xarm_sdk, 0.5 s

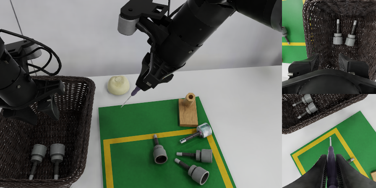R 375 -67 243, 18 46 -87, 86 -50 -8, 10. L 394 129 158, 13 -24 -96, 8 97 -23, 40. Camera 5 -9 583, 70 -10 -71, -14 -99 0
right.set_servo_cartesian([375.2, -67.5, 243.1, -174.7, -29.2, 57.5])
right.set_gripper_position(88)
left.set_servo_cartesian([393.9, 129.1, 158.0, -166.4, 8.5, 177.4])
left.set_gripper_position(341)

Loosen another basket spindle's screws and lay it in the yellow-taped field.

right.set_servo_cartesian([403.4, -61.2, 254.4, -180.3, -35.1, 57.6])
right.set_gripper_position(0)
left.set_servo_cartesian([393.9, 129.2, 157.8, -166.4, 8.5, 177.4])
left.set_gripper_position(339)
